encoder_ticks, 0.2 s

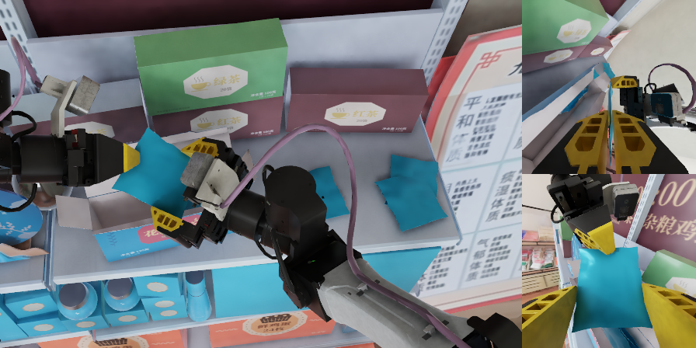R joints 26 93 51 35 -29 -18, 390 31 206, 57 82 -9, 81 -53 26, 82. L joints -2 110 106 -60 65 7, 413 84 240, 15 -91 -39, -51 -41 76, 5. Camera 15 -4 856, 50 -11 -86, -14 -99 4
2346,3101,2634,2449,1719,1844,82,2023,3296,3249,1360,2782,2126,5

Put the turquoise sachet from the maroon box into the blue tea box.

2346,3101,2634,2449,1719,1844,78,2023,3296,3249,1360,2782,2126,0
